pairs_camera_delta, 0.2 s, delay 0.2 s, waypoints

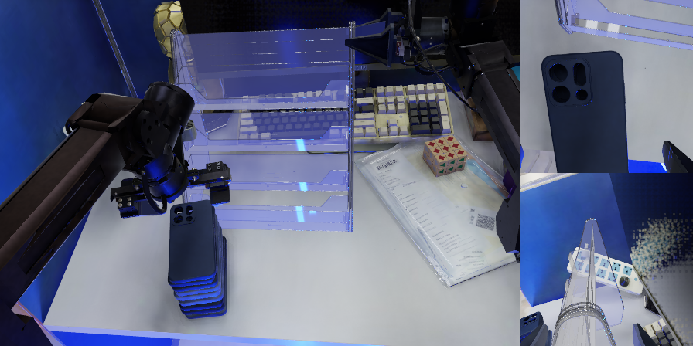R 152 -221 800, -98 -4 19, 18 -51 84, 59. L -114 51 750, 15 43 89, 98 -15 -9, 88. Camera 766, -12 -66 -74

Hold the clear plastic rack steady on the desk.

R: rotation rx=+0.2 ry=-0.3 rz=-0.5 grip=-1 | L: position x=-2 y=+5 z=-1 rotation rx=-1.2 ry=-0.3 rz=+0.3
